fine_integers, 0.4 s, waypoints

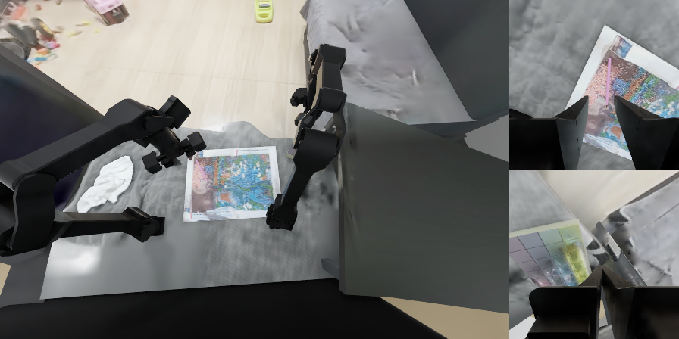R 365 -403 116, -6 -28 -96, 77 -62 14, 0. L 217 92 114, -3 1 -100, 45 -89 -2, 30. Camera -2 -145 645, 31 -2 -95, -6 -100 0
36491,-40340,11552,26225,12229,-2551,0,21731,9171,11422,-30365,-7302,368,3004

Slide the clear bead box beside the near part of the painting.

36697,-42725,8378,25575,14821,-4900,0,21731,9171,11422,-30412,-7268,275,2962
